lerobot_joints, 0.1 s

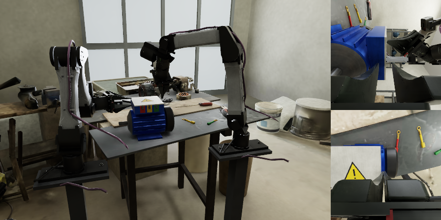R joints 48 99 90 -61 24 44, 282 -65 182, 51 -3 -86, -1 -100 3, 0. L joints -11 105 29 74 64 -90, 285 87 161, 27 -96 -1, 2 -1 100, 30. Camera -779 217 484, 91 -26 -32, -27 -96 0
{"right_j1.pos": 48.3, "right_j2.pos": 98.9, "right_j3.pos": 90.2, "right_j4.pos": -61.0, "right_j5.pos": 24.0, "right_j6.pos": 43.9, "right_grip.pos": 0, "left_j1.pos": -10.6, "left_j2.pos": 104.7, "left_j3.pos": 28.8, "left_j4.pos": 74.0, "left_j5.pos": 64.1, "left_j6.pos": -89.7, "left_grip.pos": 35}

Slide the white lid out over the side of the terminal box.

{"right_j1.pos": 48.3, "right_j2.pos": 99.0, "right_j3.pos": 89.4, "right_j4.pos": -60.6, "right_j5.pos": 24.3, "right_j6.pos": 43.7, "right_grip.pos": 0, "left_j1.pos": -10.6, "left_j2.pos": 104.7, "left_j3.pos": 28.8, "left_j4.pos": 74.0, "left_j5.pos": 64.1, "left_j6.pos": -89.7, "left_grip.pos": 35}
